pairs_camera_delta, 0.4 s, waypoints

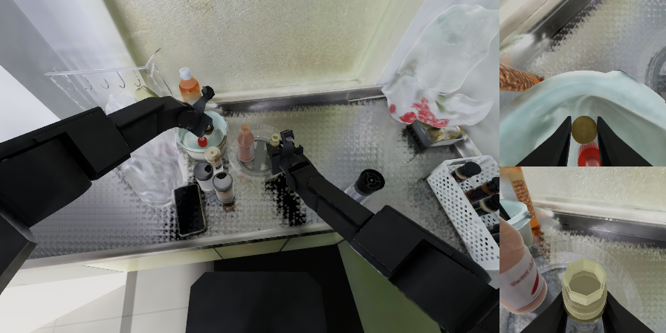R 73 -68 697, -40 -60 69, 91 -37 21, 31. L -138 -131 733, 34 7 94, 77 55 -32, 26. Base. Camera 639, 0 -49 -87

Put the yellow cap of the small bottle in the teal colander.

R: position x=+0 y=+0 z=+0 grip=-31 | L: position x=+6 y=+5 z=+3 rotation rx=-0.3 ry=+0.1 rz=+0.7 grip=-26
